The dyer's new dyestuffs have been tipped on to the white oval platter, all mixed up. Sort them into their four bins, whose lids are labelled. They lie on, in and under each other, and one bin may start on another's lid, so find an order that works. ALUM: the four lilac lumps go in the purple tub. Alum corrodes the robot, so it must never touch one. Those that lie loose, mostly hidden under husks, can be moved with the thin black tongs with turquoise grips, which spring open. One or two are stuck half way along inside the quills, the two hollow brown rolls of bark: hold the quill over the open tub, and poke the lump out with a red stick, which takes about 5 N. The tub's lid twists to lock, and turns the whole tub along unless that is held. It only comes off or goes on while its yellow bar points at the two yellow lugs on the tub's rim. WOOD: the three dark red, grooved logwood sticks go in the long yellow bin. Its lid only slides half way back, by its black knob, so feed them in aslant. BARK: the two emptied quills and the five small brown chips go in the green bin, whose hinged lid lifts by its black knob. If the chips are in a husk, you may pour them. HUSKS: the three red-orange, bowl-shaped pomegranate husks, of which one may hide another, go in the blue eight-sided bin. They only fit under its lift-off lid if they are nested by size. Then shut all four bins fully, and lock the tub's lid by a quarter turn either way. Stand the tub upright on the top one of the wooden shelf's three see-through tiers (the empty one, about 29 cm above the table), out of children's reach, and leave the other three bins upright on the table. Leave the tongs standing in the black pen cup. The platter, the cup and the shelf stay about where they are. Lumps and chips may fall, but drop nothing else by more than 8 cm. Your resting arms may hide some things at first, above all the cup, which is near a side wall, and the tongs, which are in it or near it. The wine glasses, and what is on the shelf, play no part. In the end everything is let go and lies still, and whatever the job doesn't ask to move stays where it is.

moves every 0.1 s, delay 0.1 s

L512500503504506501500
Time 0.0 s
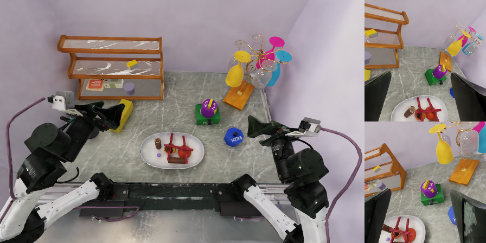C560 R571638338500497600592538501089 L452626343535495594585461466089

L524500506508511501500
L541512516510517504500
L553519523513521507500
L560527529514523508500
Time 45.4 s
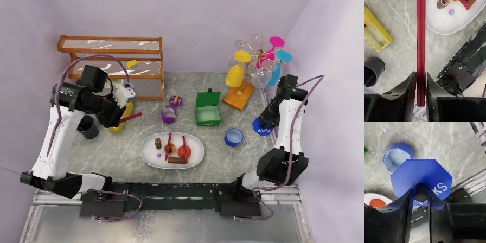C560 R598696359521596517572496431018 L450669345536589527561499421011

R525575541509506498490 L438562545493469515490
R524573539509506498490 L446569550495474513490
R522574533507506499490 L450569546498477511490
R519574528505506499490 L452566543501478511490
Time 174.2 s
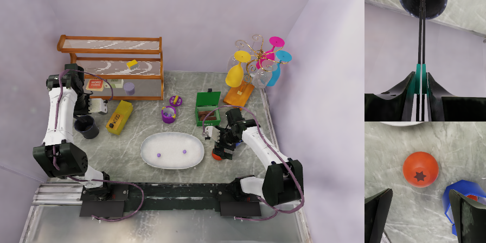C560 R561728338464593509519498598084 L395687360468594512515517403014

L496497503
L497497502
L498498501
L499498501
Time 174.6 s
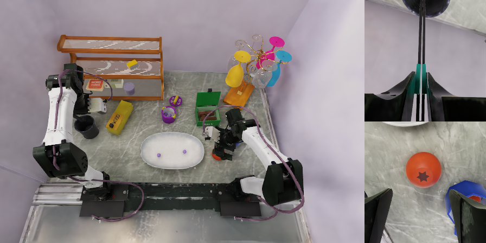C560 R560728337464593508519499598084 L394686360467593513515519403014

hold
hold
hold
hold
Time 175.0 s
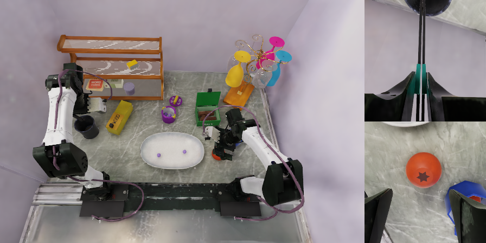C560 R560728337464593508519499598084 L394686361466593513515519403014

hold
L517494490500500494509
L534488481500501488500
L558478474504503482500
L576472469507505477509
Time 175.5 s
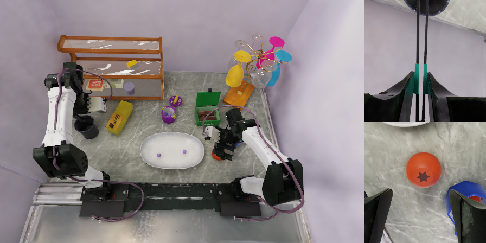C560 R560728337464593508519499598084 L397684360469594514515520403018

L587483462506505473500
L590499457502505470500
L590521456493505469509
L589536458486505469500
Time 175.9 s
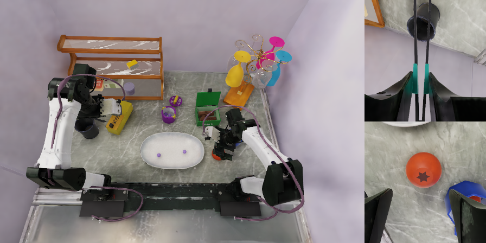C560 R560728337464593508519499598084 L421675352491596527510528405021

L588548470481506472500
L588552481481506473509
L582557487485506475500
L578562488489506477500
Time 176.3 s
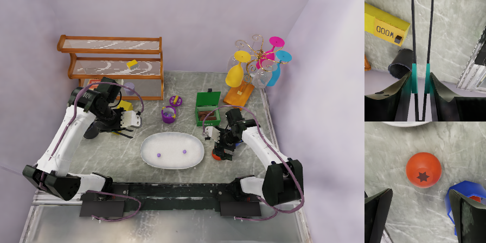C560 R560728337464593508519499598084 L445686342514598513504512401024

L563561483491505481509
L552554480493504484500
L530534485495502490500
L512519489496501495509
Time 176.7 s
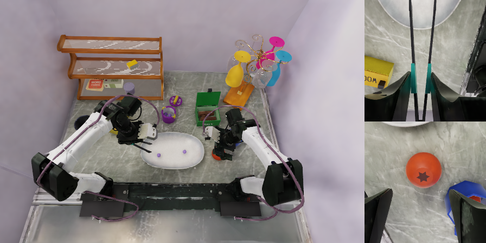C560 R560728337464593508519499598084 L461706336526596501497502400026

L505508493497501497500
L503507491496501498500
L503507490496501498500
L503507490496501498500
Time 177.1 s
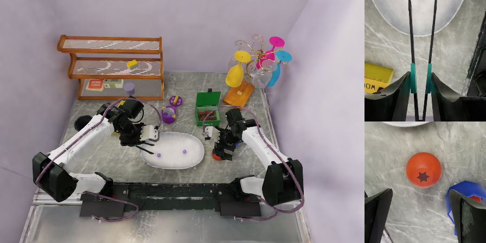C560 R560728337464593508519499598084 L462706337527596502497502400027

L503507490496501498500
L503507490496501498500
L503505491496501498500
L504502494497500497500
L503500497
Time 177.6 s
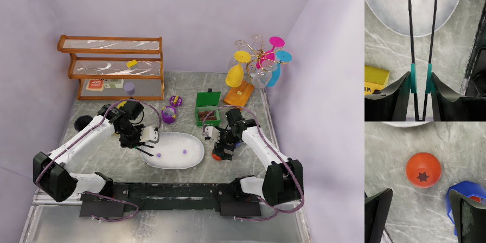C560 R560728338464593508519499598084 L462708335528596499497500400027

L502500498
hold
hold
hold
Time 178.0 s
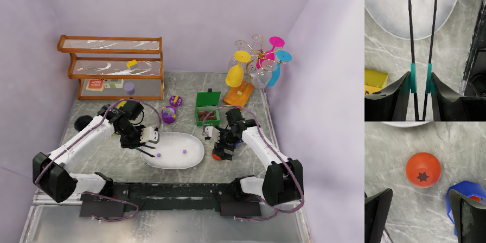C560 R560728338464593508519499598084 L463707334529596498496499400027

hold
R500508506503501499500 L504507505502499502500
R499516512506502498500 L508514509504498502500
R498529510506502497500 L512524510505498504500
R500540505504502495500 L514530510505498505500
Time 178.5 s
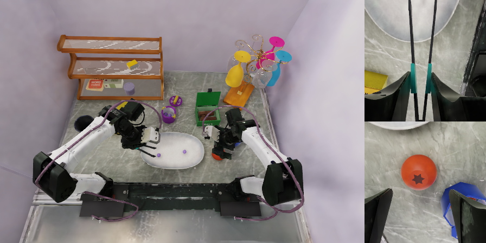C560 R560730340463592511520496598084 L464709334530595498497499400027

R501538500502502495500 L511529509503499506500
R502530499501502496500 L509524507502499505500
R502521500501502498500 L506517506502499503500
R501517499 L505514504
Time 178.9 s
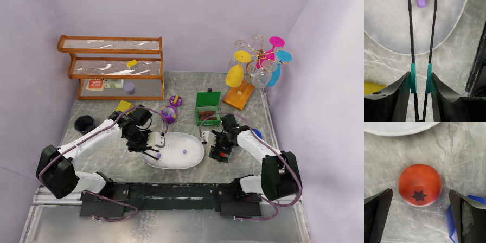C560 R559740339465593511519496598084 L468717334527596498496499400027

R502511498500501499500 L502507503501500502500
R503505497 L499501504501501502500
R503502497 L497500503
R503502497 L498500503
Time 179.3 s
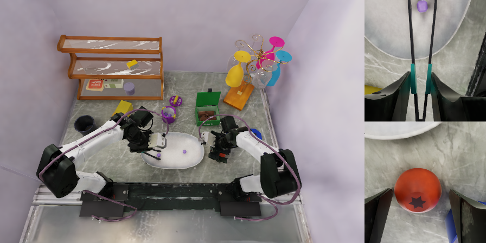C560 R559742339465593512520495598084 L469719334528596499496500400027

R503502496 L498500503
R503502496 L498500503
R503502496 L498500503
R503502496 L498500503
R503502496 L498500503
R503502497 L498499503
R502501498 L498499502
L499498502
L499498502
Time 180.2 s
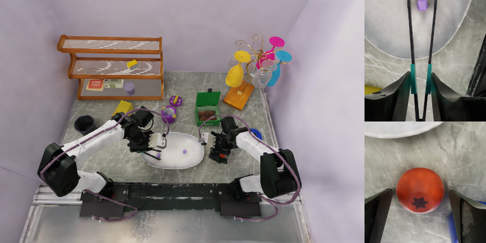C560 R559743338465593511520496598084 L469720334527596498496500400027

L500498501
hold
hold
hold
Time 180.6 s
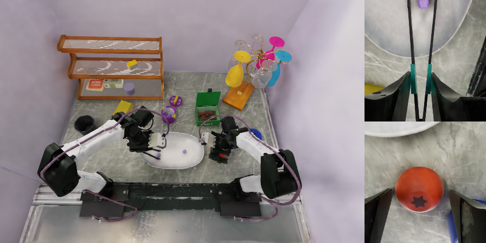C560 R559743339466593512520495598084 L468719335526597499495500400027

R500500499500500500472 L501499501500500499490
R500500499500500500472
R500500499500499500480
R500500500500499500488 L501500500500500499478
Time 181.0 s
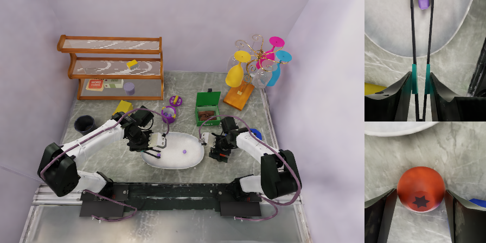C560 R559743338466593512520495598069 L468719335526597499495500400023

R500500499499499500488 L500500498499500500478
R500500498499499500488 L498499497498500500482
R501493495497499500490 L496491493497500501482
R502487492496499499490 L494482490496500502482
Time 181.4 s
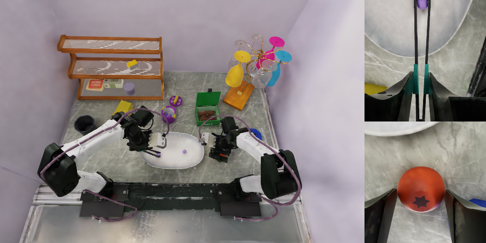C560 R560743338466593512520495598069 L468719335525597499495500400019

R502475491496500499490 L494467489496497502490
R501464492497500500490 L494457489496495502490
R508454507499508501490 L498455504497481504490
R517449518499516502490 L501458518497467507490
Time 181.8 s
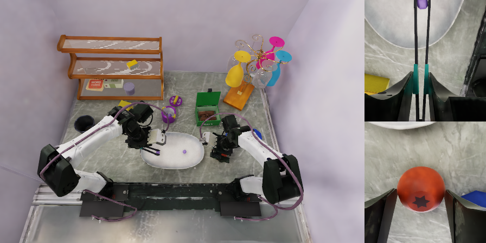C560 R560736336467594509520497598069 L468709335525597499497500400019

R532458537498529503490 L509468537497450508490
R542468552498537504490 L515478549496440508490
R548489560500539504490 L519487555497435507490
R549502565503537504490 L520490559498433506490
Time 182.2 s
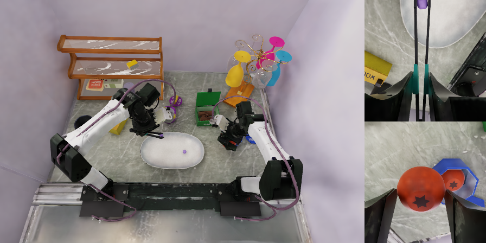C560 R572723351471593522552496585069 L476697352518598508541500409019

R533506546504524502490 L521499561500437504490
R519502531504513501490 L523507562501441502490
R504498515503503501490 L521519554502458500490
R497497506502498501490 L520526546504473498490
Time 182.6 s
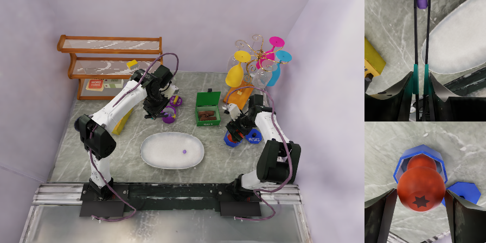C560 R579726359475593527568497573069 L485697372511598516578502437019

R495498504501497501490 L513532528502486499490
R495498503501497501490 L510533519502493498490
R496498503501497501490 L507527512501498498490
R496498503501497501490 L504525506499500499490
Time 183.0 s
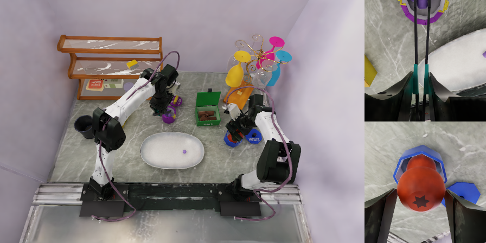C560 R579726359475593527568497573069 L489706380509598517585501448019

R497498503 L502512503
R497498503 L501502501
R497498503
R497498503
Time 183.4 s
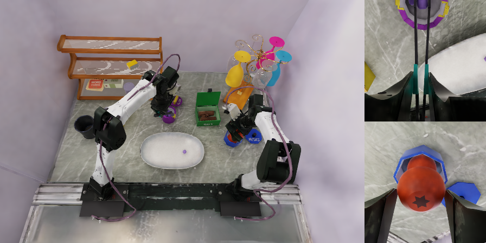C560 R579726359475593527568497573069 L490708380509598517585501448019

R497498503
R498498503
R498498503
R498498503
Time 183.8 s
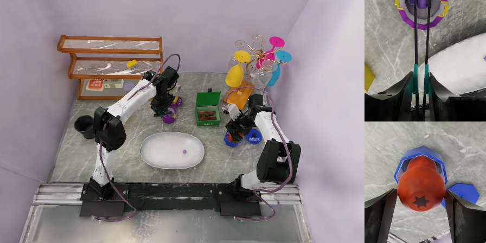C560 R579726359475593527567497575069 L490708380509598517585501448019

R499499502
hold
hold
R500502499
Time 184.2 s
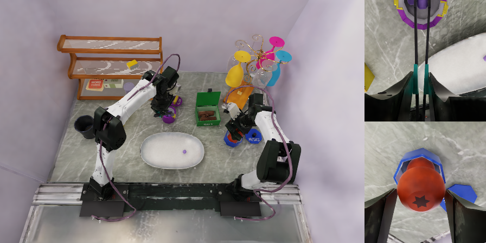C560 R579725360474592528566497575069 L490708380510598516585500448019

hold
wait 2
L500501500501500500509
hold
hold
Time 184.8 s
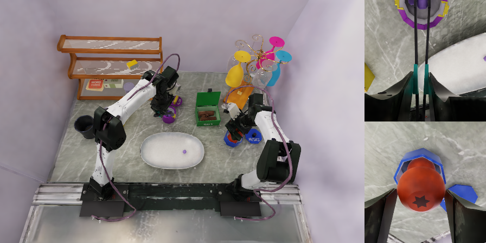C560 R579725360474592527566497575069 L490708380510598516585500448020

L500500500501500500509
L500499500
L499498499500500500500
L495490493499499501509
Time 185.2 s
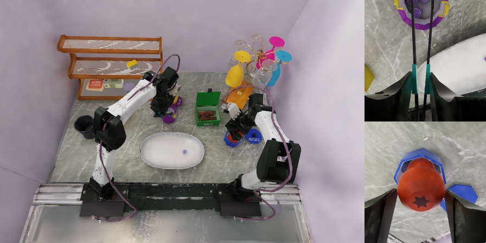C560 R579725360474592527566497575069 L490709380509598516585500448023

L492482488498499501500
L491469475495495500500
L492455465493491497509
L505444459484474489500
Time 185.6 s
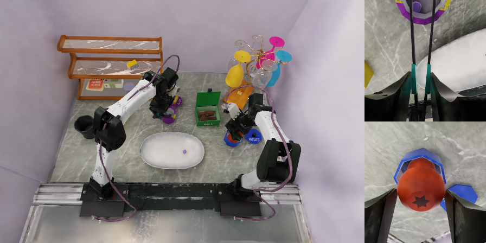C560 R579725360474592527566497575069 L488708378507599513586500449025

L519440454474459482500
L534447461466448475509
L540461468459443473500
L538483466448443479500
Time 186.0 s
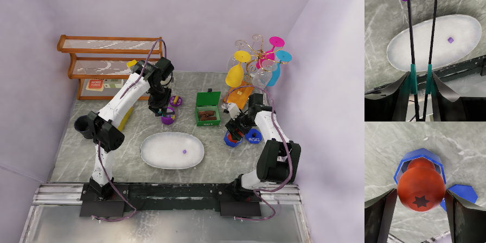C560 R579725360474592527566497575069 L493690371525597504595476482027

L537493463442446483500
L541500467441451484500
L544503475443454483500
L543507478450459484500
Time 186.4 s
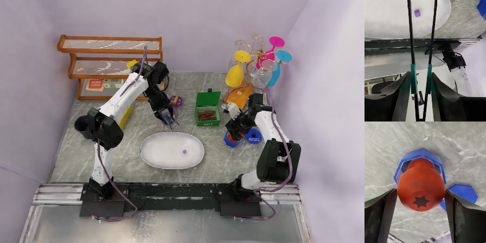C560 R579725360474593527566497575069 L501695361545584470582474551027

L539512476454463486500
L523511476468476492500
L511508480481488497500
L507496491492495498500
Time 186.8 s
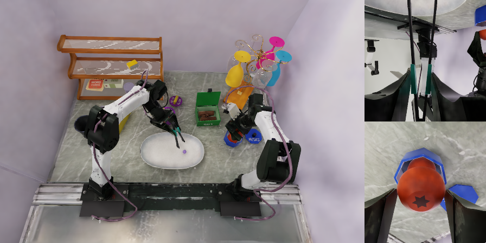C560 R579725360473593527566497575069 L506706353558569457562496578027

L505490493496498497500
L505487493497499497500
L504487492497500497500
L504487491496500497500
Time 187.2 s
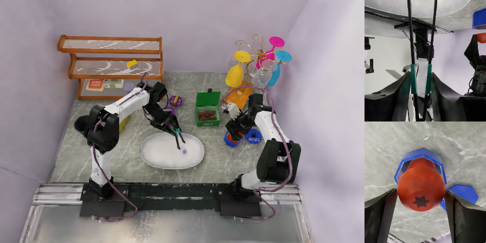C560 R579725360473593527566497575069 L506707353559569458561496579027

L503488491496500498500
L503489492496500498500
L501492494497500499500
L500495496
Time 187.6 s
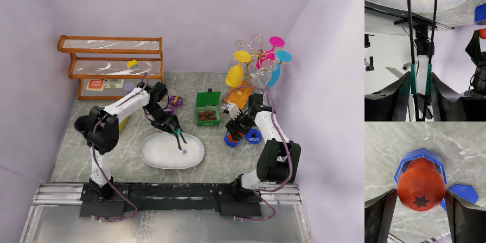C560 R579725360473593527566497575069 L507704352560567457561496579027

L499498498
hold
hold
hold
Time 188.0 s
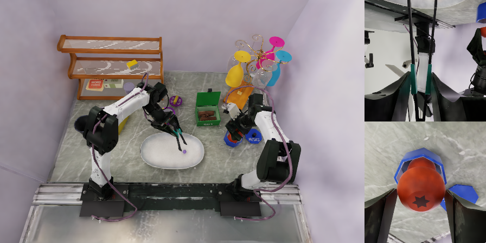C560 R579725360473593527566497575069 L507703351560566455561497579027

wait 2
R499507502501500500490 L504508502502500499500
R498515504502500499490 L508516503503500498500
R498520502501500500490 L512527500502500499500
R498521501500500500490 L514536497500501499500
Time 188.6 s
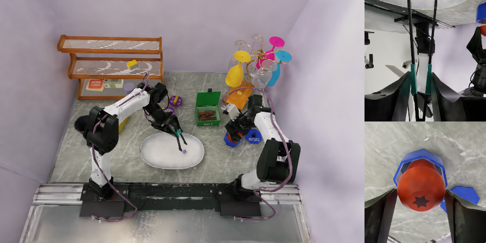C560 R578728359473592527566497575069 L508705351560566456561497579027

R500512502 L512535497
R501505502 L509533499499500500500
R501499503 L505530502
R501496503 L503529503
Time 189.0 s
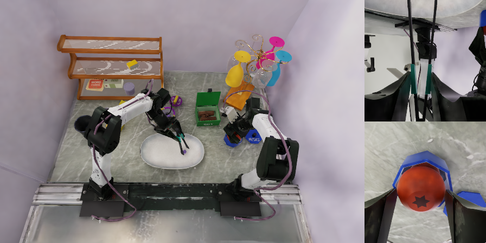C560 R578732359473593526566498575069 L510711348560566455562496578027

R501496503 L501521503
R501496503 L499515504
R501496503 L499512503
R501495503 L500512503
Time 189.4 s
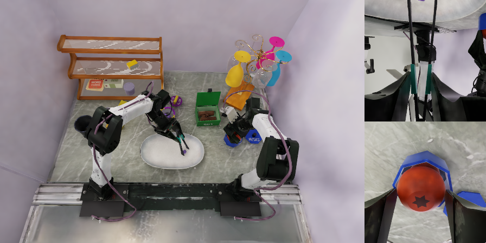C560 R578732359473593526566498575069 L510713348561566456562495578027

R501496503 L500512502
R501496503 L500512502
R501496503 L500512502
R501496503 L500512502
R501496503 L500511502
R501497502 L500509502
R501498501 L500504502
L500501502
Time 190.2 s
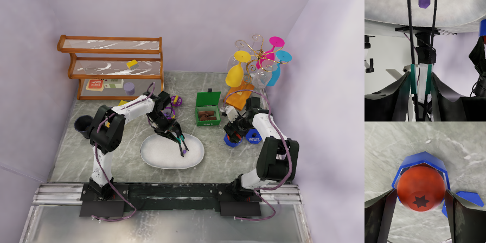C560 R578731359473592527566497575069 L510716348560566454562499578027

hold
hold
hold
hold
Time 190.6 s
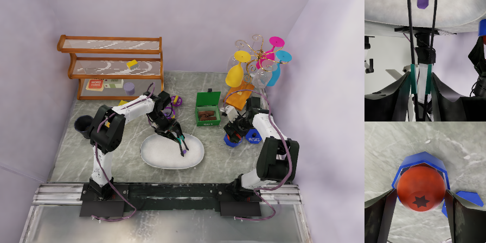C560 R578731359473592527566497575069 L510716349560566454562498578027

hold
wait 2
R500500499499500500514 L500500499501500500490
R500500499499500500507
R500499495497500500506
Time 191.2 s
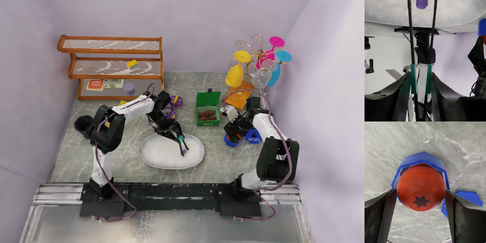C560 R578730360473592528566496575079 L510716349560566455562497578023

R499498490495500500500 L500500499500500501478
R500484489496499500500 L499499499500500501478
R501469489497498499500 L498499498499500502482
R527475496496499495500 L497488496498500503482
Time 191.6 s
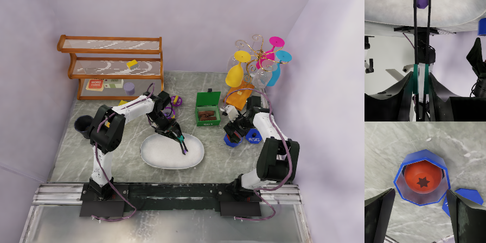C560 R578728359474593526566498575077 L510716349561565455562497578020

R552489501494500492500 L496477494497500503482
R575509501490504491500 L495461494497500503490
R585523499487506491500 L497446496499499502490
R572524498488505493500 L491439513500492501490
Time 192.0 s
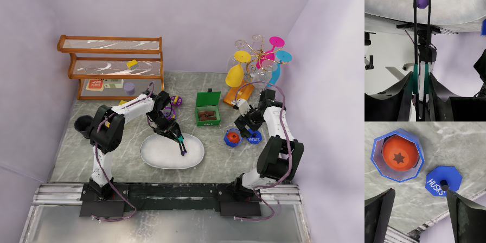C560 R594721362482594527571494570077 L510713348559565452562502578020

R559518499491503495500 L483439526501486501490
R533512500495500497460 L473448545500478501490
R515509500497499500460 L466458558500473501490
R497509498498498502471 L465471567501471501490
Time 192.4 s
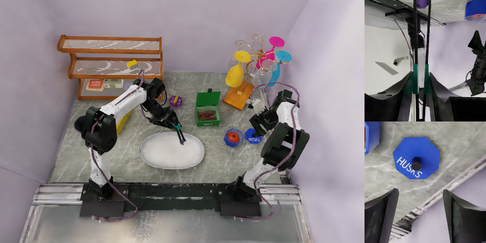C560 R611725364489597523576493564052 L505699358565566462551499586020

R489509499499497504500 L466478572502470501490
R489509498498497504500 L466485575504470501490
R490509497498498504500 L465492579505470501490
R491509497498498504500 L466504577505472502490
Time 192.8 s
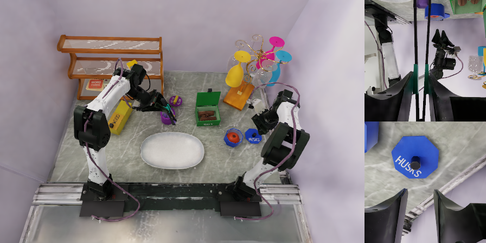C560 R612725364489597523576493564037 L492693378574566484524497597020

R492509496498498504500 L468512575505474502490
R492509496498498504500 L481527552502482503490
R492509496498498504500 L492537531501489503490
R492508497498498504500 L506536511500496502490
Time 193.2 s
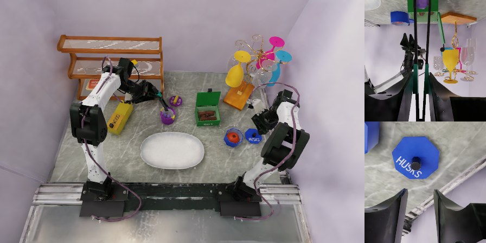C560 R611725364489597523576493564037 L482697396575566502502495600020

R494507498498498503500 L514535500498500501490
R496505499 L512519500
R498505499 L509508500501501500490
R499504498 L504502502
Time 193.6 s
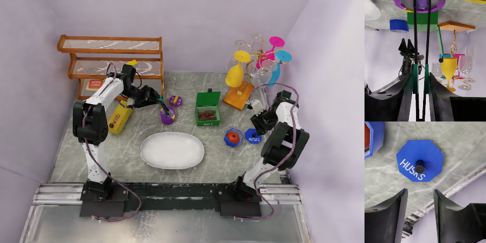C560 R610726363486596522576496565037 L484705395575567500501498600020

R500502498 L502501503
L502501503
L502501503
L502501503
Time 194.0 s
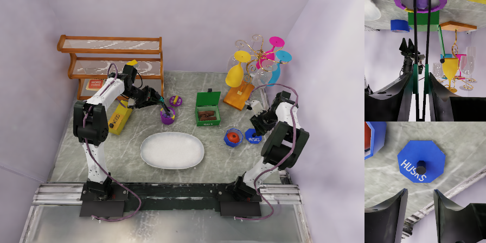C560 R609727363485597522575497566037 L485706395575566500502498600020

L502501503
L502501502
L501501502
L501501501
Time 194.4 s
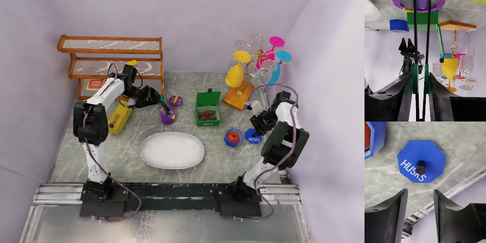C560 R609727363485597522575497566037 L485706395575566501502497600020

hold
hold
hold
hold
